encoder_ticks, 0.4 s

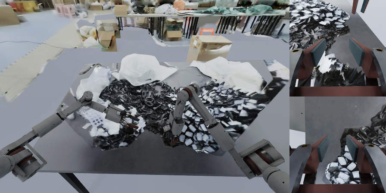R joints 146 -85 -126 -78 38 120 -62, 528 -145 115, 0 1 -100, 98 21 0, 37. L joints -127 -79 133 -65 -90 66 78, 637 46 114, -8 -87 -49, -100 8 1, 49. Torso joints 601. Base. Camera 113 0 785, 76 0 -65, 1 -100 1
3709,1083,615,1163,2486,3414,1344,37,607,1154,3561,1307,1020,2799,2930,49,601,0,0,2048

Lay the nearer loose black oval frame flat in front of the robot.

3709,1083,616,1163,2486,3414,1345,36,607,1154,3561,1307,1020,2799,2930,48,601,20,0,2048
